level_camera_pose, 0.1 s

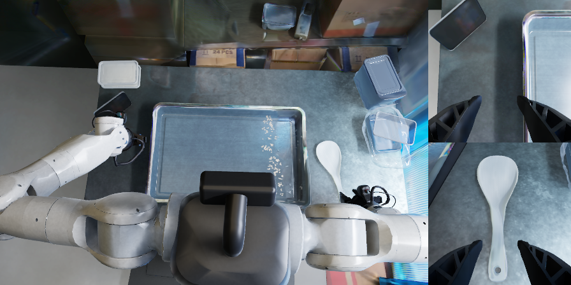R 493 1300 212, -12 82 55, 98 0 21, 47. L -276 1195 374, 1 97 26, 100 0 -3, 45. Camera 1361, 1 96 30, 100 -1 0
R623825303488582555598500521047 L431799343501597526600500497045

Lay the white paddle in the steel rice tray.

R622830306488582556598500521048 L431799343501597526600500497046
